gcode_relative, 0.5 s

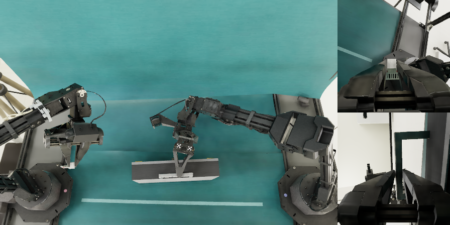R 35 -14 232, -94 22 -26, 26 -1 -96, 10. L 47 289 270, -76 17 -63, -24 83 50, 13. Camera -147 -4 1031, 42 3 -91, 2 -100 -2

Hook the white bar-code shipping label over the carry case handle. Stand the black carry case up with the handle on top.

T1 G91 G1 X13.0 Y0.3 Z0.5 A-0.3 B3.1 C-0.3 S0.0
T2 G91 G1 X0.0 Y0.0 Z0.0 A0.0 B0.0 C0.0 S0.3
